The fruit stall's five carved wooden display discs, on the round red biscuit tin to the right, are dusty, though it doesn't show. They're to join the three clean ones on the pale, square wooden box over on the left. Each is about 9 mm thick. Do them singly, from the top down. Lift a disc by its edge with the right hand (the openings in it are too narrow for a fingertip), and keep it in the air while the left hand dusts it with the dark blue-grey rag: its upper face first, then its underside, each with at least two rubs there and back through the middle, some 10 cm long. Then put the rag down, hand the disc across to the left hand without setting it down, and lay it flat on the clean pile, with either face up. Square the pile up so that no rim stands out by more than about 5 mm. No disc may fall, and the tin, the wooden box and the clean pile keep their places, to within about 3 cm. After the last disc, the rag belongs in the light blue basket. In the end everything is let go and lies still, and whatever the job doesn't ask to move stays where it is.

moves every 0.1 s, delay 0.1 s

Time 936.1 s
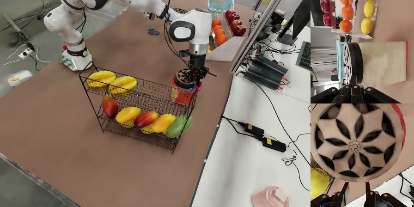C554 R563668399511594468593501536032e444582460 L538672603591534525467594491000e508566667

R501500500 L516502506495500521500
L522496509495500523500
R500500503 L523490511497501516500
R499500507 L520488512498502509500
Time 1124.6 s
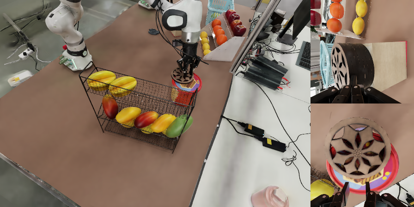C554 R555664416511594468593501536032e436569469 L548666606580556522446583486000e511554684

R501501498
R501501498
hold
hold
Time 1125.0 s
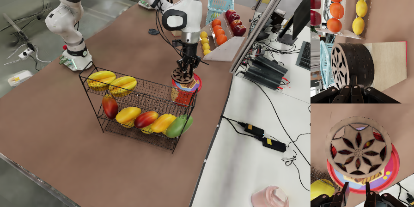C554 R555664415511594468593501536032e436569469 L548666606580556522446583486000e511554684

R502501500
R502501500
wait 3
R499501505496494503500 L489500497499498502500
R497502511491488507500 L477500495498497503500
R494503517487484511500 L466503493494492507540
R492503522486481513500 L459505493491488511540
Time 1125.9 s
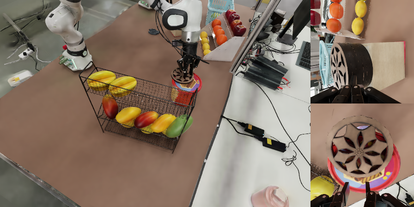C554 R555664416510593464591506541032e436569470 L545666605579557522445582484001e510554684

R490503523485480514500 L458510495490485514540
R488501521485479514500 L459514495489484515540
R485500519484479515500 L461519497488484516540
R483499518484480515500 L462523498487484517540
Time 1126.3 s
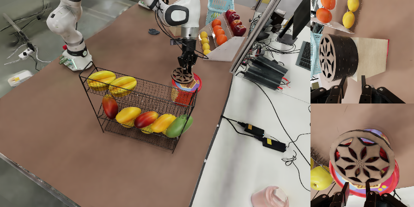C554 R554666424507586449578526556032e437569475 L533668605568569525439572467041e510554684

R482497517484480515500 L464525500487484517540
R482497518485480515500 L466526502487483517535
R482496518485480515500 L468527505487483516525
R482497518485480515500 L469528507487483516516
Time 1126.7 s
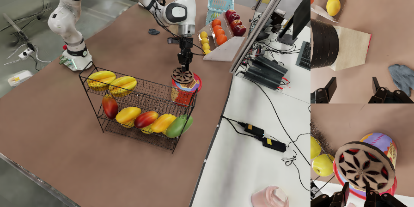C554 R552667429507577437562546564032e436568479 L523675604552581525436557449080e510554685

R482497518484480515500 L470528508486484516506
R482497518484480515500 L470528508486484516500
R482497518484480516518 L472528508486483515500
R482497518484480516518 L473529508487483515500
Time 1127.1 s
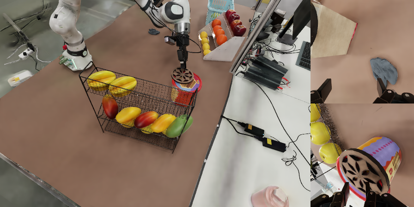C554 R550667435511567427543563565036e435567484 L514684605535591521437540433086e510553687

R482498517485480516514 L474530506487483515500
R482499517485480516505 L475531505487483515500
R481501516484480516500 L477532504487483515500
R481501516484480516500 L478532504487483515500
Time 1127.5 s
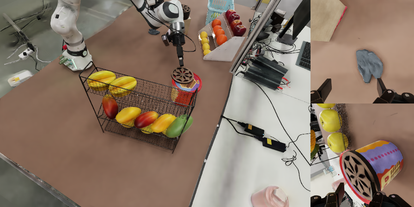C554 R548668440518557420521578559050e434566487 L507693606519597513444522420086e511553688

R482503515485482515500 L480531503487484515500
R483502513486484514500 L482529502489485514500
R485501510488486512500 L485525501491487512500
R486500508490488511500 L487522500494490508500
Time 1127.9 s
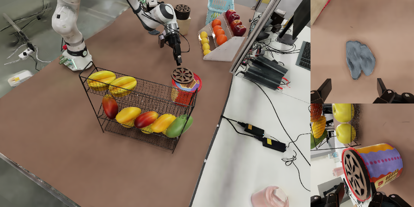C554 R546670445526547416502587549050e433566490 L503701607506600504453506412086e513553688

R487499505492490510500 L488519499496493506500
R488498503493492508500 L489516497497495504500
R488497502494494507500 L490514496498497503500
R489497502494494507500 L492513496498498502500
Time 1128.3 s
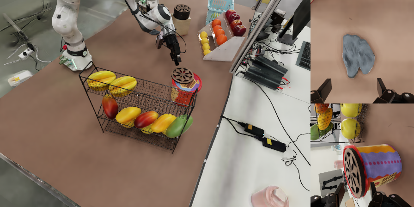C554 R545671447531543415494590543050e433566491 L500705608502600501457502410086e514554686

R489498503495495507500 L492513496
R489498503495494507500 L492513496
R490497502496496506500 L492511496
R490497500496497505500 L494509496
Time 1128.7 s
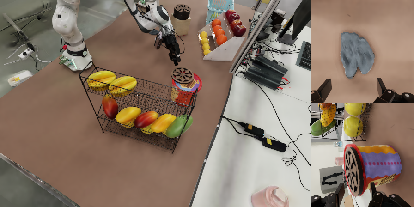C554 R544672448533541415489591540050e433565492 L499708608501600501457501410086e515555684

R491496499497498504500 L495506496
R491496499498498504500 L496505495
R491496498498499503500 L496504495
R491496498498499503500 L496504495
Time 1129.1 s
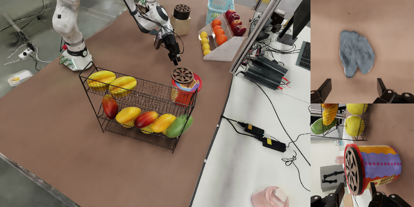C554 R544672448533540415487591538050e432565492 L499709608501600501457501410086e515556683

R492496499 L497504496
R494497500 L498503497
R497498500 L499501497
L499500497
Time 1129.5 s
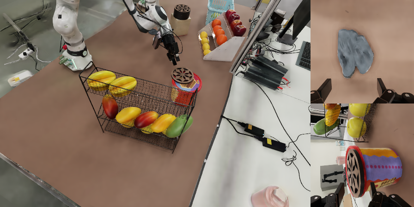C554 R542670448533540415485592537050e431564492 L498710608500600500458500409086e516556682

L500499497
L500499498
hold
hold
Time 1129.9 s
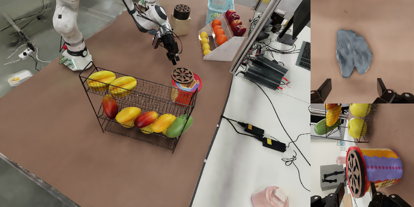C554 R542670448533540414485592537050e431564492 L498710607500600499458500409086e516556681

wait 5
R502505498493500497500 L502510500501497500500
R503509496486500494500 L503521500501495500500
R505514495480500491500 L504526499500496500500
R506519496477500489500 L503528498
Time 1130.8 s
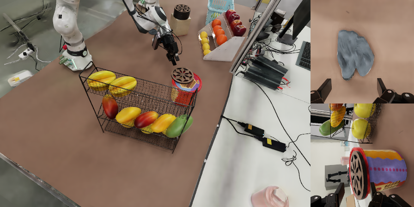C554 R541670446534530411487595527050e434567494 L499713607502600500461501408086e517558679

R509521496475500488500 L507522494
R512519495475499488500 L511514491
R517514488482499490500 L518507487
R519508481490499493500 L522502485
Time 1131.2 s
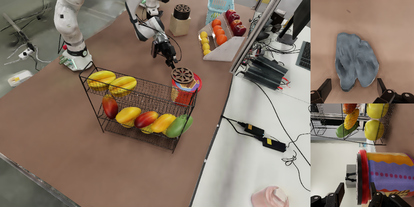C554 R541676445535505407495600503050e442576500 L502718607501600501462501407086e519561675

R519502480496499495500 L521500487
R516496481498499496500 L520500489
R512497488500499497500 L514500493
R509502494 L509500496
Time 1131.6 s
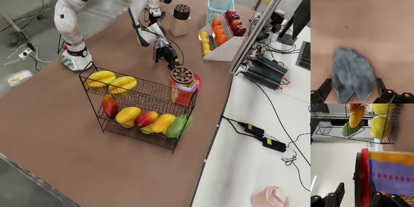C554 R544675439535499406498600498050e446581501 L507718603501600499463500407086e521562674

R507505497 L505500499
R506506498 L504500500
R506506498 L504500500
R506506498 L504500500
